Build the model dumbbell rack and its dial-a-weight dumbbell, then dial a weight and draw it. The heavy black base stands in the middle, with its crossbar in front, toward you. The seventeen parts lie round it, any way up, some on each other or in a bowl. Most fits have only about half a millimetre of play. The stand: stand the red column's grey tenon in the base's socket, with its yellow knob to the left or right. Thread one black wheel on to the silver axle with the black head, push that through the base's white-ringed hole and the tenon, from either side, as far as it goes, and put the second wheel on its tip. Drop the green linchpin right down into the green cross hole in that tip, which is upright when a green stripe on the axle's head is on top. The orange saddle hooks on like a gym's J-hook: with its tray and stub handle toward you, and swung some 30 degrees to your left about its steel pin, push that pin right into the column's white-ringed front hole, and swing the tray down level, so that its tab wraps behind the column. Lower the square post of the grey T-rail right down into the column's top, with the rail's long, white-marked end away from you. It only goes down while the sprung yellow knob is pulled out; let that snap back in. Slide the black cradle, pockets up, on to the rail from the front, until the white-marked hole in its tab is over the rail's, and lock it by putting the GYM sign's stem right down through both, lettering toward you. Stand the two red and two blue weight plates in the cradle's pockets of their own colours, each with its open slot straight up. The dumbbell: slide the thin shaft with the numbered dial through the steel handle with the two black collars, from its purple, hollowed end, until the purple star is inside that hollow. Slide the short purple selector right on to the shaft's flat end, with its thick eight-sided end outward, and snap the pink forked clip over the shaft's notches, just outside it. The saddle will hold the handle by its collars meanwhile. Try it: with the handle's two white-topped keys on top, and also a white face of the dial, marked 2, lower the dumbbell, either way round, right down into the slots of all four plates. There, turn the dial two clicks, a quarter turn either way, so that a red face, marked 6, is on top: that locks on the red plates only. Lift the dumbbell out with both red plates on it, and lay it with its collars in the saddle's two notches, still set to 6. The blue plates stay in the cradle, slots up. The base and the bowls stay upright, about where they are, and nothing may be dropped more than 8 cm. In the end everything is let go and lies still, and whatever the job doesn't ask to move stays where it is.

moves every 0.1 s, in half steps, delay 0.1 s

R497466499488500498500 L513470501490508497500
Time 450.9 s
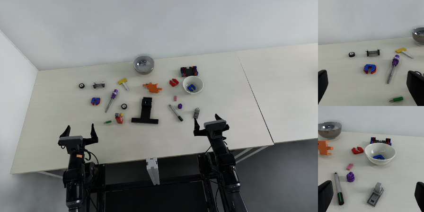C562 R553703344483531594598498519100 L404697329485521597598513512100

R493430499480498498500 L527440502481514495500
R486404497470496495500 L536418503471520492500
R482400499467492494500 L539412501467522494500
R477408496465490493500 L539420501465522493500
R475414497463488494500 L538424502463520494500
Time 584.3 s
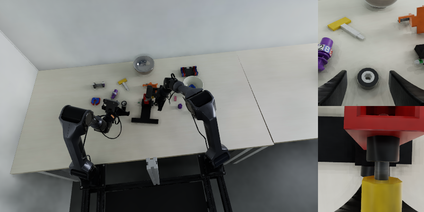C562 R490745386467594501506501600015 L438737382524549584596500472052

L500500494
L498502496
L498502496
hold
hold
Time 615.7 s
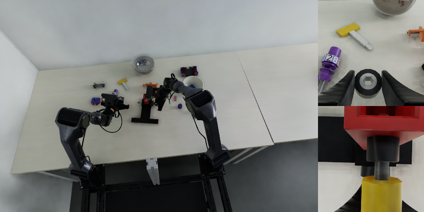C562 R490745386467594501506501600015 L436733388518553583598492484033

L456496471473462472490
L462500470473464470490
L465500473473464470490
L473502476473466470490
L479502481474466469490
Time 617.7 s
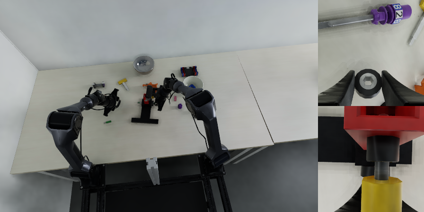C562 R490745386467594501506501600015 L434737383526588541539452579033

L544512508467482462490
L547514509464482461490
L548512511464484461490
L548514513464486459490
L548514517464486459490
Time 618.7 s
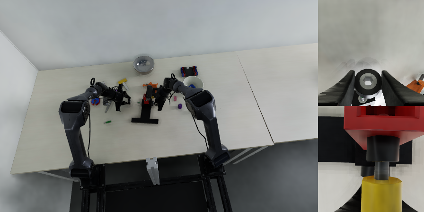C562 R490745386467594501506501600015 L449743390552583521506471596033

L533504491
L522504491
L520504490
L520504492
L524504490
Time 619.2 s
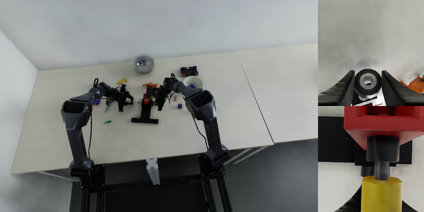C562 R490745386467594501506501600015 L453744390552583522506471596033

L523506488494500496490
L520504490
L516502491
L512500493
L508498494
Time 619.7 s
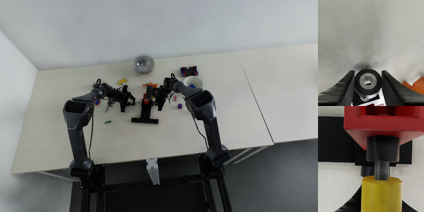C562 R490745386467594501506501600015 L455745389553583520506473596033

L507498495
L507498495
L507498495
L505498496
L503498497
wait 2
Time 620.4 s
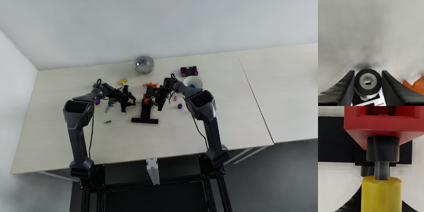C562 R490745386467594501506501600015 L456745389553582520505473596033

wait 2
L507498497
L513496495
L513496495
L510498498
L506498500
L507498501
L507498501
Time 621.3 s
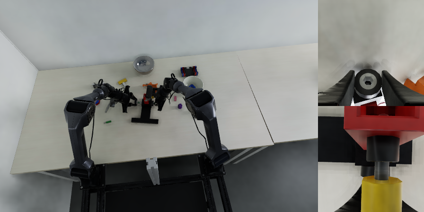C562 R490745386467594501506501600015 L458745388553582519506474596033

L507498501
L508498503
L504498505
L502498506
L502498504
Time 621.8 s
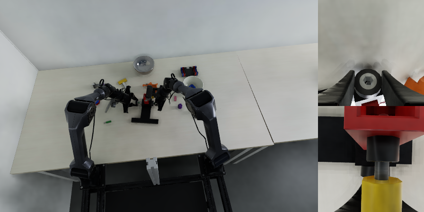C562 R490745386467594501506501600015 L459745388553582519505474596033

L502498504
L502498504
L500498504
L500498504
L500498504
L499498503
L499498503
hold
L505498502
L509498501
L513498501
L517498499
L517498499
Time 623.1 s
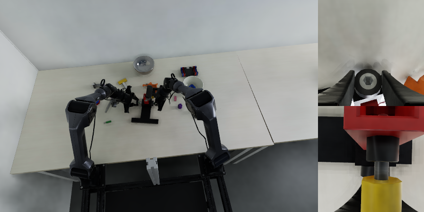C562 R490745386467594501506501600015 L461745388553582520505473596033

L518498501
L518498501
L520498501
L518498501
L518498501
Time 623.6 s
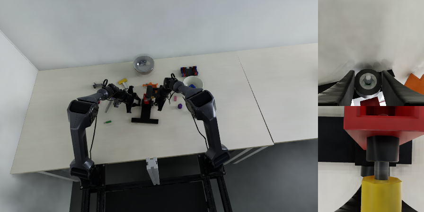C562 R490745386467594501506501600015 L464745388553582520505474596033

L512498502
L507498501
hold
hold
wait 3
R501498502 L500498500
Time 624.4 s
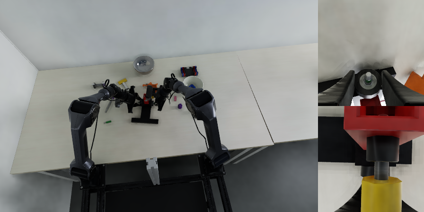C562 R490745386467594501506501600015 L465745388553582520505474596033

L497498499
L497498499499500498514
L497498499499500498505
hold
L496502495
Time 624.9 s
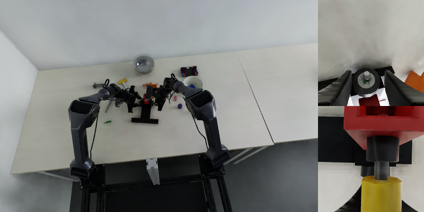C562 R490745386467594501506501600015 L466744388553582520505473596038

L496502495
L496502495
L498502494
L498502494
L498502496
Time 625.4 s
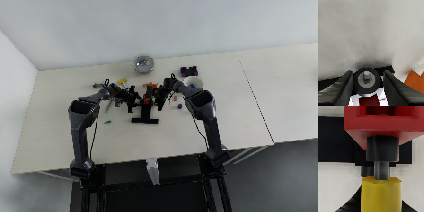C562 R490745386467594501506501600015 L466744388554582520505473596038

L492484490
L486466486
L478452483
L475448482
L479472476502516510490
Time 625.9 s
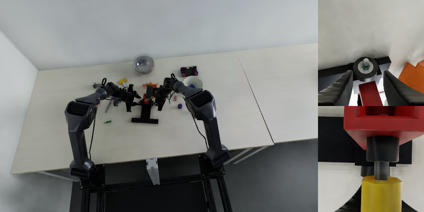C562 R490745386467594501506501600015 L464738387555581521505473596038

L485496469507530517490
L486514465511542521494
L487518462513546521500
L489516463513548521500
L489514463513550521500
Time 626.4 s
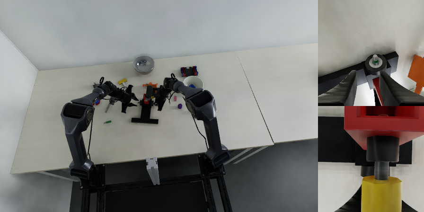C562 R490745386467594501506501600015 L460737382551585515526469591028

L487514464513550521500
L484514466513550521500
L482514466510550520500
L482512466510550520500
L480512467510550520500
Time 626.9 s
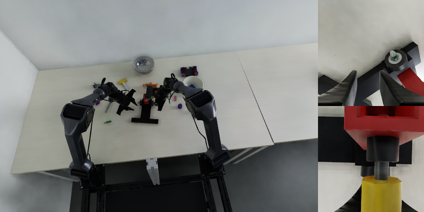C562 R490745386467594501506501600015 L457739375543590506559466573028

L481512469510552520500
L479512470510552520500
L477510471509552518500
L475510471509550518500
L476510473508550518500
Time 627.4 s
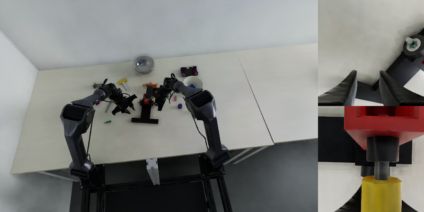C562 R490745386467594501506501600015 L454740370536593500581469550028

L474508474508552518500
L474508474508552518500
L472506475505552517500
L471506477505552517500
L471506477505552517500
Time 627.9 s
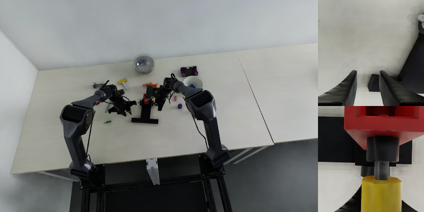C562 R490745386467594501506501600015 L449741366525597495595476519028

L469504478505552517500
L469504478503552518500
L468504481502552516500
L469502482501552517500
L467502483501552517500
